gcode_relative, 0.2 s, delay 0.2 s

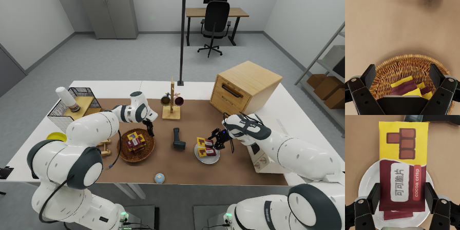R 398 -232 107, 2 59 -80, 100 0 2, 66. L 490 175 112, -9 -16 -98, -98 -18 12, 87. Camera -81 17 964, 65 1 -76, 1 -100 -1

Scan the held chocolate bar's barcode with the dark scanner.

T1 G91 G1 X1.2 Y4.6 Z9.6 A2.8 B-0.3 C-1.1 S26.0
T2 G91 G1 X0.8 Y-17.0 Z-1.1 A1.4 B0.1 C8.1 S87.6
